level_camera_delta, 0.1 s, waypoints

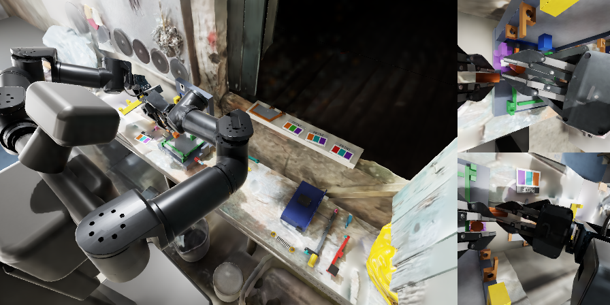R -236 722 758, -32 72 62, 62 -33 71, 16. L -277 757 776, 47 78 -41, -66 0 -75, 16. Camera 824, 0 77 64, 100 0 0

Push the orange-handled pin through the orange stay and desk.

R500500500501501499484 L503500498499501500484
